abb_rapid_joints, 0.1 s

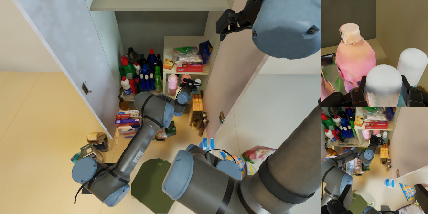R joints 61 -115 50 -49 -76 -28, 251 -237 1168, 47 2 -88, 3 -100 -1, 88. L joints -121 -169 -63 21 101 -8, 760 -235 355, 83 -27 -49, -31 -95 1, 48. Camera -169 -44 1474, 53 3 -85, 3 -100 -2
T_ROB_R: MoveAbsJ [61.1,-115.3,50.2,-49.2,-75.6,-28.5], vmax, fine, tool0;
T_ROB_R: g_MoveTo 87.6;
T_ROB_L: MoveAbsJ [-121.2,-168.7,-62.6,21.1,101.4,-7.8], vmax, fine, tool0;
T_ROB_L: g_MoveTo 47.8;

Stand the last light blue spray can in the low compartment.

T_ROB_L: MoveAbsJ [-121.5,-170.8,-59.2,19.4,101.6,-7.9], vmax, fine, tool0;
T_ROB_L: g_MoveTo 7.5;
